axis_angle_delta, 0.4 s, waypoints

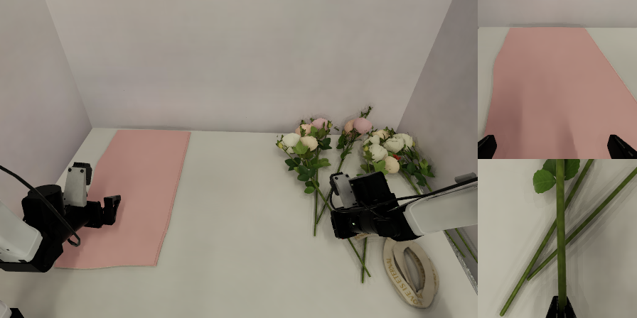R 351 -238 36, 60 23 -77, 32 -95 -4, 5. L 375 370 78, 91 -16 -37, -15 -99 5, 93. Camera -156 16 691, 75 0 -66, 1 -100 1

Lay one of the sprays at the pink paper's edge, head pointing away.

right position: 0.4 1.3 7.8; rotation: 0.39 -0.89 -0.22 5.3; gripper: 0.0
left position: 0.0 0.0 0.0
